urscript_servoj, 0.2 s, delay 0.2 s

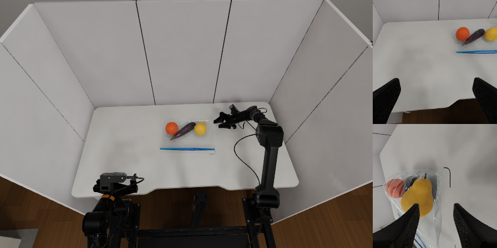R joints -6 135 -95 58 62 -29, 483 -189 68, 16 75 -64, -11 -63 -77, 47. L joints -1 -1 -30 -4 67 4, 101 288 265, 84 -7 -54, -8 -100 2, 100. Camera -197 43 1056, 57 -3 -82, -5 -100 1
servoj([-0.1114, 2.3525, -1.6662, 1.0166, 1.0902, -0.5045]) # right
rq_move(134) # right
servoj([-0.0106, -0.0137, -0.5182, -0.0674, 1.1767, 0.0696]) # left
rq_move(0) # left

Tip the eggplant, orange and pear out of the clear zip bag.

servoj([-0.1204, 2.4014, -1.7015, 1.0498, 1.1058, -0.5293]) # right
rq_move(136) # right
